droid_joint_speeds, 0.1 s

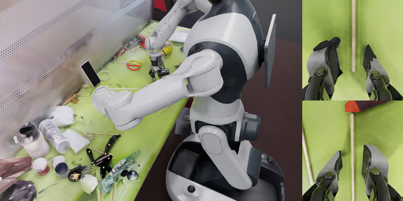R joints 10 -58 -50 -83 -71 -42 -12, 343 -172 12, -24 27 -93, 75 66 0, 30. L joints 16 -48 12 -77 112 -44 32, 371 176 21, -16 -42 -89, -68 70 -20, 31. Camera -107 855 1010, 30 -62 -72, -90 -44 0

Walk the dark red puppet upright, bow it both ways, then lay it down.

[0.00, 0.00, 0.00, -0.01, 0.00, 0.00, 0.01, 0.77, 0.00, 0.00, 0.00, 0.00, 0.00, 0.00, -0.01, 0.77]
